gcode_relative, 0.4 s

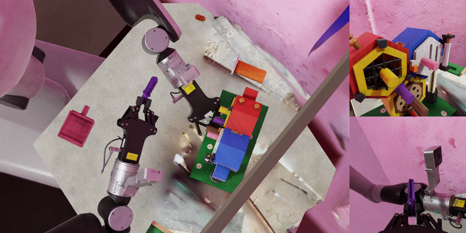R 322 7 166, -2 97 23, 86 13 -49, 13. L 498 21 56, 78 -57 -25, -59 -81 -2, 0. Camera 459 -202 1343, -5 17 -98, 96 29 0

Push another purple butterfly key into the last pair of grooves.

T1 G91 G1 X17.7 Y-5.0 Z3.6 A5.5 B13.0 C-7.3 S0.0
